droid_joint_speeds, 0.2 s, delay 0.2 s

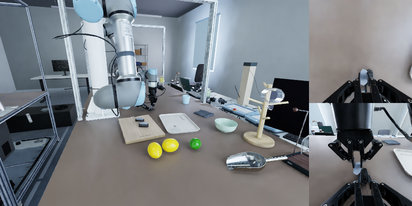R joints 4 -61 83 -53 39 71, 384 -65 16, 81 13 -57, 15 -99 -1, 29. L joints -26 -146 -72 -95 -107 -81, 424 -35 40, 0 0 -100, 17 -99 0, 25. Camera 49 -1247 464, 29 91 -31, 95 -31 0

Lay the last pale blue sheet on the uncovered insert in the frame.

[0.00, 0.00, 0.00, 0.00, 0.00, 0.00, 1.00, 0.03, -0.05, 0.07, -0.03, 0.02, -0.02, 1.00]
